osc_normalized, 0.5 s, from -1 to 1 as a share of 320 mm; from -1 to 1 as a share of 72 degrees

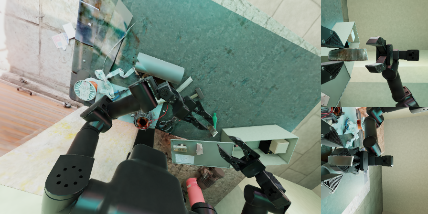R 245 -228 350, 23 94 -26, 97 -23 3, 52. L 263 -158 289, -22 -98 0, -98 22 -3, 26. Camera 408 148 750, -33 -16 -93, 45 -90 0

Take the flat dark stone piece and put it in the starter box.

[0.025, 0.095, -0.031, 0.009, 0.026, 0.003, 0.02, -0.002, 0.000, -0.001, 0.000, 0.000, 0.000, 0.87]
